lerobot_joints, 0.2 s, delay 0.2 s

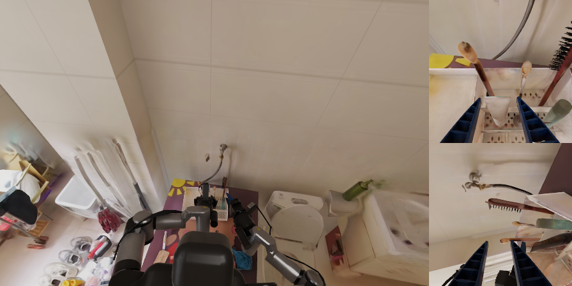R joints -19 -56 35 -124 9 34 63, 489 -115 206, 88 40 -25, -24 -8 -97, 33. L joints -70 26 -70 -95 13 83 0, 526 3 128, 79 2 -61, 4 -100 3, 50. Camera -69 -50 1229, 68 2 -73, 6 -100 3
{"right_j1.pos": -19.4, "right_j2.pos": -56.2, "right_j3.pos": 34.9, "right_j4.pos": -124.1, "right_j5.pos": 9.3, "right_j6.pos": 34.0, "right_j7.pos": 63.2, "right_grip.pos": 33, "left_j1.pos": -70.1, "left_j2.pos": 26.1, "left_j3.pos": -70.2, "left_j4.pos": -94.9, "left_j5.pos": 13.4, "left_j6.pos": 82.5, "left_j7.pos": -0.1, "left_grip.pos": 50}

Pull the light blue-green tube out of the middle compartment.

{"right_j1.pos": -21.7, "right_j2.pos": -58.8, "right_j3.pos": 37.0, "right_j4.pos": -123.7, "right_j5.pos": 7.8, "right_j6.pos": 33.7, "right_j7.pos": 60.6, "right_grip.pos": 34, "left_j1.pos": -70.0, "left_j2.pos": 26.4, "left_j3.pos": -70.0, "left_j4.pos": -96.8, "left_j5.pos": 13.3, "left_j6.pos": 84.0, "left_j7.pos": -0.3, "left_grip.pos": 51}
